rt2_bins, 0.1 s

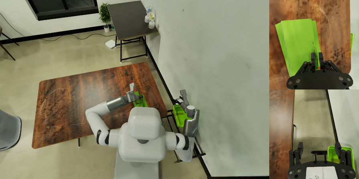R 462 -330 111, 79 20 -58, 26 -97 2, 70. L 443 13 106, 46 -29 -84, 20 -88 42, 9. Camera -195 42 1259, 53 2 -85, 6 -100 2

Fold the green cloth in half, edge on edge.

0 128 128 128 128 128 128 0 132 119 121 128 128 128 255
